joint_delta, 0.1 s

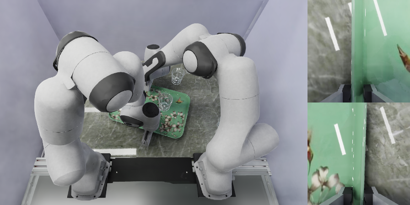R joints 20 41 11 -110 1 145 -2, 499 14 33, -16 6 -98, 95 -25 -17, 14. L joints -64 21 14 -158 50 183 -129, 186 9 32, 8 0 -100, 96 -28 7, 16. Camera -174 12 935, 51 -2 -86, -1 -100 2

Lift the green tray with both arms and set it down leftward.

R518529488523488505515486 L470538534521504531484484
